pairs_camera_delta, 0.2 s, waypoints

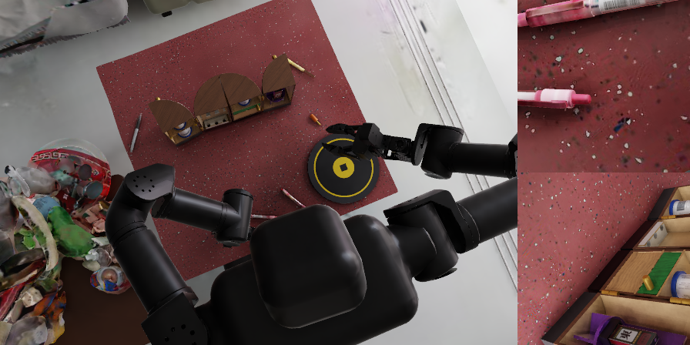R 208 -103 1230, -78 -17 60, 30 -94 13, 39. L -98 180 1316, -13 11 99, -17 98 -13, 29. Camera 1349, 0 -13 -99

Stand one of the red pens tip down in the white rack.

R: rotation rx=+0.0 ry=+0.1 rz=+0.0 grip=-1 | L: position x=-2 y=+3 z=+8 rotation rx=-0.1 ry=+0.2 rz=-0.1 grip=-29
